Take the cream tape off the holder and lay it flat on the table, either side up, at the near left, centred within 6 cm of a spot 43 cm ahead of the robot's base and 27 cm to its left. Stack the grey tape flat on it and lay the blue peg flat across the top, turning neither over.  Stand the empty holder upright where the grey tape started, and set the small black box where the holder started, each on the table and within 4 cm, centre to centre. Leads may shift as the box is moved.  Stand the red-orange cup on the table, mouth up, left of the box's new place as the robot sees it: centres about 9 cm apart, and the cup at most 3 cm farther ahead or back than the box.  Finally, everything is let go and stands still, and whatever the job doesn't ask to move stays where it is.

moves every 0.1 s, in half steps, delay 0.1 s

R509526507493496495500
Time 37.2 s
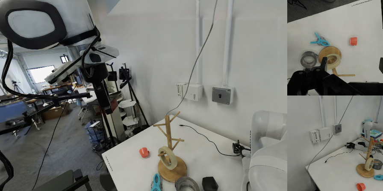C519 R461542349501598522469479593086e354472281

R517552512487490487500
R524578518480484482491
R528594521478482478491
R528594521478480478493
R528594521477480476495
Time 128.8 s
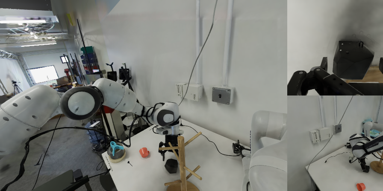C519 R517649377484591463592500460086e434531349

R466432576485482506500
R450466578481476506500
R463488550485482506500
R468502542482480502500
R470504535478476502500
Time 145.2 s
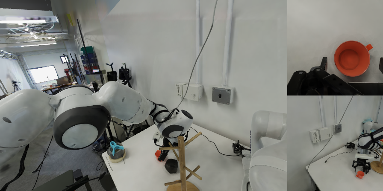C519 R502653393455588517537500593086e449529325

R512470495
R521438492
R525398487
R526364483
R516364482
R506376485
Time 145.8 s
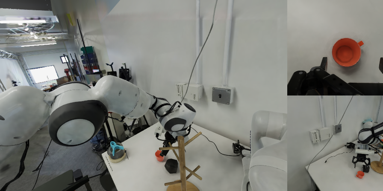C519 R507642393456588517536499593086e448526324

R495420490
R487458493
R483484494498506504500
R481496494498506504500
R485496494498506502500
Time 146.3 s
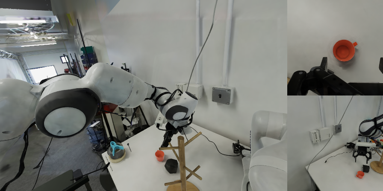C519 R508630392456588517535499594086e446519323

R492492497
R494488499
R494488501
R496488498
R496488498
R496488498
R496488498
R496488498
R496490498
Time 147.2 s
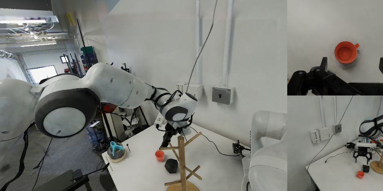C519 R507630391456588517536500593086e446519323

R498492498
hold
hold
hold
R500504502
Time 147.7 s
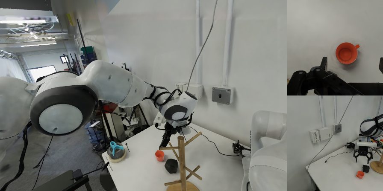C519 R507629391456588517537501593086e445517322

R500502502
hold
hold
hold
hold
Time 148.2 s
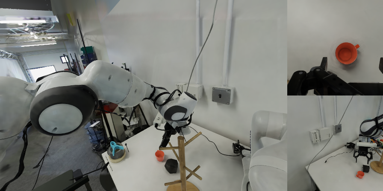C519 R507629391456588517537500593086e445517322

hold
hold
hold
hold
hold
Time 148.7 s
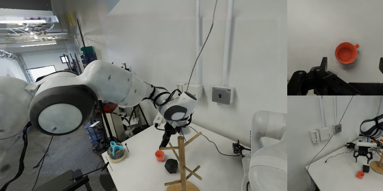C519 R507629391456588517537500593086e445517322

hold
hold
hold
hold
hold
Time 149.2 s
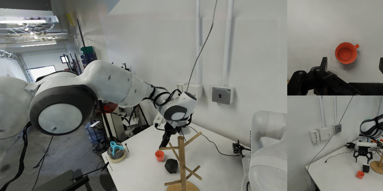C519 R507629391456588517537500593086e445517322

done
